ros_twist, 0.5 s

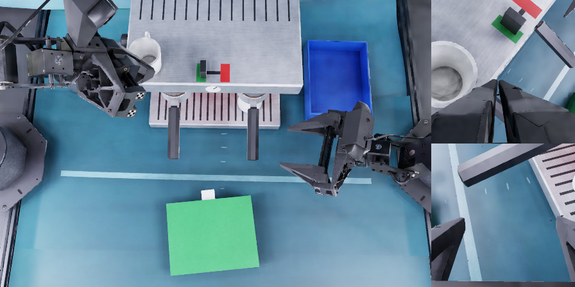R 20 -131 97, 21 89 -40, 96 -26 -8, 67. L 87 110 273, 30 -66 -69, -78 -59 22, 0. Camera -173 -2 801, 27 1 -96, 2 -100 -1

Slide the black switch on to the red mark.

right_twist: {linear: {x: 0.115, y: 0.028, z: -0.064}, angular: {x: 0.12, y: -0.48, z: -0.71}}
right_gripper: {position: 0.067}
left_twist: {linear: {x: 0.033, y: -0.091, z: -0.074}, angular: {x: 0.46, y: -0.01, z: 0.67}}
left_gripper: {position: 0.000}
